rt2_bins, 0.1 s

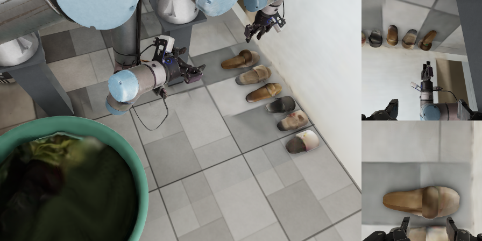R -27 -680 169, 3 1 -100, -1 -100 -1, 57. L -199 -259 379, 33 -89 -32, 94 33 4, 87. Camera -667 33 1003, 38 -23 -90, -38 -92 7

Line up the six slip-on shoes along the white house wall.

1 128 128 128 128 128 128 90 128 128 128 128 128 128 0
